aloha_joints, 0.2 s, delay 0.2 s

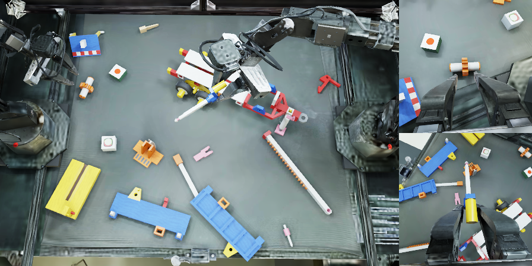R joints -15 -7 13 32 56 -54, 14 -34 252, -30 57 -77, 88 47 0, 17. L joints 102 -9 59 -41 70 144, 155 366 60, -21 -68 -70, -96 29 1, 27. Camera -362 5 993, 35 0 -93, 1 -100 0
[1.785, -0.153, 1.033, -0.720, 1.227, 2.507, 0.45, -0.260, -0.115, 0.221, 0.556, 0.972, -0.935, 0.29]

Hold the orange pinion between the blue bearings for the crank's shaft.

[1.754, -0.124, 1.052, -0.752, 1.180, 2.527, 0.47, -0.260, -0.115, 0.221, 0.556, 0.972, -0.935, 0.00]
